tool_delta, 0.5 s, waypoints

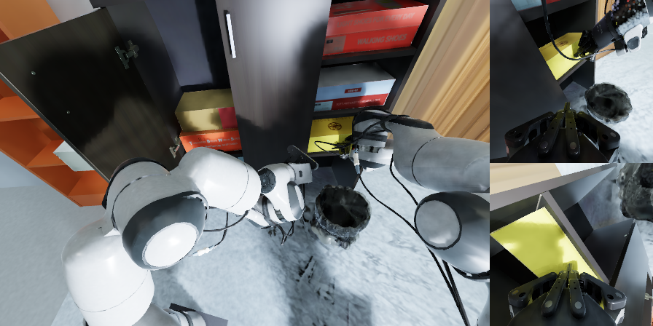R 372 685 706, -21 57 79, -57 59 -58, 0. L 167 672 554, 47 64 61, 66 20 -72, 0. Camera 1218, -9 73 68, 99 12 0

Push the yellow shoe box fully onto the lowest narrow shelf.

R496491508501500503500 L500500500500500500499
